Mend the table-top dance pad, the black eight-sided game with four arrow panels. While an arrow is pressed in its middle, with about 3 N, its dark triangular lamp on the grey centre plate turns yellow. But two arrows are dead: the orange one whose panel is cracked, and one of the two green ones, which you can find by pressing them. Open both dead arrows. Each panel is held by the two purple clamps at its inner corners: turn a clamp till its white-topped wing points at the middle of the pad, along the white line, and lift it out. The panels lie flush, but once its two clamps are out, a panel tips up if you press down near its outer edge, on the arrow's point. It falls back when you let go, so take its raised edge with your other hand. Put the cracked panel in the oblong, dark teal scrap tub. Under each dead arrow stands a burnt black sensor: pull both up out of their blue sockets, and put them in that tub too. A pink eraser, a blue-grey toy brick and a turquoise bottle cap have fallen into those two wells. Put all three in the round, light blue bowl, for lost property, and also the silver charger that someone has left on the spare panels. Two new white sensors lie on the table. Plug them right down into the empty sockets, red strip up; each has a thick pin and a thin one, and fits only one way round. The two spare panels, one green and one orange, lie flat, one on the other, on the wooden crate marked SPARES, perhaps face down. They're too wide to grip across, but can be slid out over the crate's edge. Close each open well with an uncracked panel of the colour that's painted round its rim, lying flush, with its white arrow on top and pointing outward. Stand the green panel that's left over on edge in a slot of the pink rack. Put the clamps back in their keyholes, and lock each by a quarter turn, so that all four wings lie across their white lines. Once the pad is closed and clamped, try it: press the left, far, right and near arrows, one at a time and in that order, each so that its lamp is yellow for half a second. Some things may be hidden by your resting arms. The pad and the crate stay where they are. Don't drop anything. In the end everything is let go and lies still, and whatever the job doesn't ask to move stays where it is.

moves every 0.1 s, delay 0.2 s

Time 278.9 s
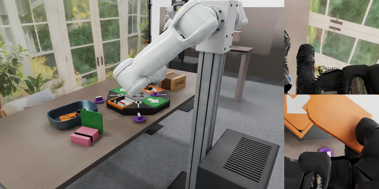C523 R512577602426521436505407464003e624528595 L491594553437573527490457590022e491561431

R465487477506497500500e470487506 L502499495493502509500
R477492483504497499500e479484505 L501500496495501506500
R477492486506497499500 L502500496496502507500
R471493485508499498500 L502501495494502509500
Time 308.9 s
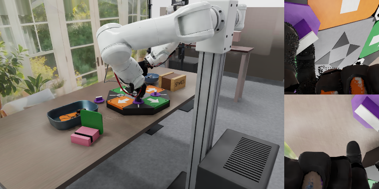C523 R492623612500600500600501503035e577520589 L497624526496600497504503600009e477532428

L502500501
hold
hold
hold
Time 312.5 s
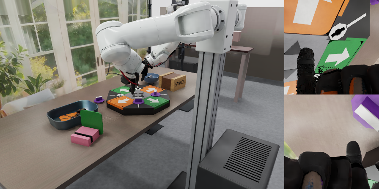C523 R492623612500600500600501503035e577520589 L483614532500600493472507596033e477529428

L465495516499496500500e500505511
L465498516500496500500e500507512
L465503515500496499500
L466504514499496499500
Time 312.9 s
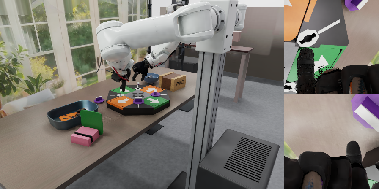C523 R492623612500600500600501503035e577520589 L469612537501600491468509594033e476530433

L467506514499496500500
L467508514500496500500
L468510513499496499500
L469510513499496499500
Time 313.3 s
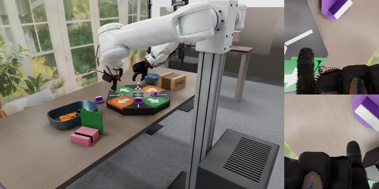C523 R492623612500600500600501503035e577520589 L456615543503599490463511592033e476532440

L473509512500496500500
L478508509500497500500
L483507508500498499500
L487504506
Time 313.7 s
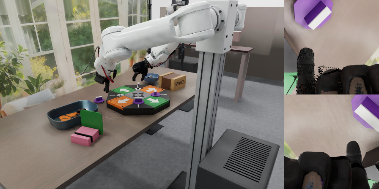C523 R492623612500600500600501503035e577520589 L444619547505599489459512590033e477535449

L490503505500498500500
L491502505
L493502505
L493502504500499499500
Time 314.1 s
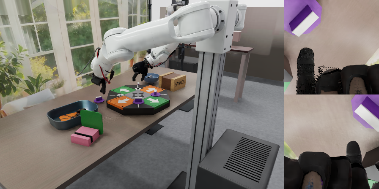C523 R492623612500600500600501503035e577520589 L439622549505599488457513589033e479537454

L494502504
L494501504
L494501504
L496500503
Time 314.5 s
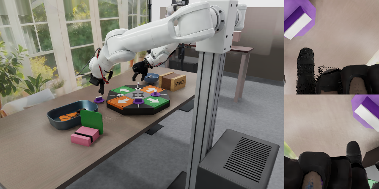C523 R492623612500600500600501503035e577520589 L436623550506599487456514589033e480538458

L499499502
hold
hold
hold
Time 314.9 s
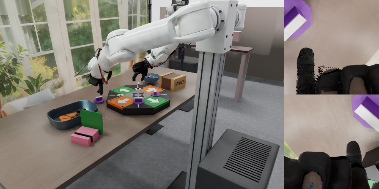C523 R492623612500600500600501503035e576520589 L435623550506599488456514589034e481538459

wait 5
R501508500
R501514500
R501516499500499499500
R500513498
R500510499
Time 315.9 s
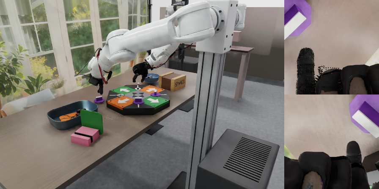C523 R493627612500600500600500504035e576523588 L435623551506599488456514589034e481538459

R501509499
R500508499
R500509499
R500509499
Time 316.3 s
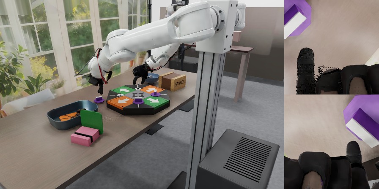C523 R493630612500600500600500504035e575526587 L435623551506599488456514589034e481538459

R500506499
R500503498
R499500499
hold
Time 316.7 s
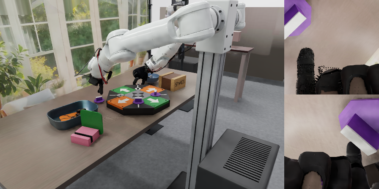C523 R493633612500600500600500504035e574529586 L435623551506599488456514589034e481538459

hold
R500500499500500500464
R500500499500500500464
R500500499500500500494
R500500500500500500494
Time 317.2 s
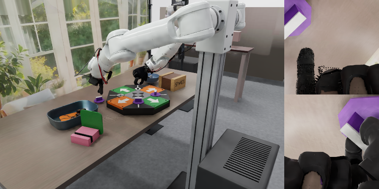C523 R493633612500600500600500504009e574528586 L435623551506599488456514589034e481538459

R500500500500500500494
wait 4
R500488500
R500476500
R499463497
R500458491
R500461474
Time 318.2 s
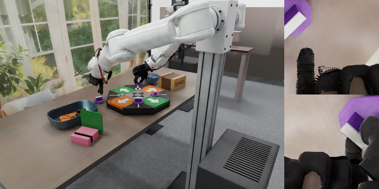C523 R493627611501600500600499504009e576523588 L435623551506599488456514589034e481538459

R500467462
R500483459500500500494
R500495468e505494502
R501502474e504501502
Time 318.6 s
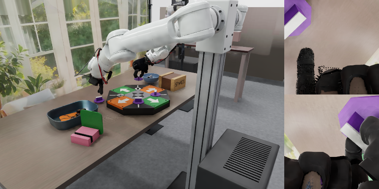C523 R493615600500600501600500504009e579509590 L435623551506599488456514589034e481538459

R501503479499501500494
R502503486
R501504488
R500504489
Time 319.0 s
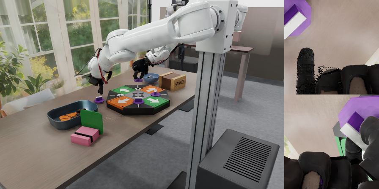C523 R493614590501600501600499503009e580507591 L435623551506599488456514589034e481538459

R500505489
R500504491
R500504492
R501504491
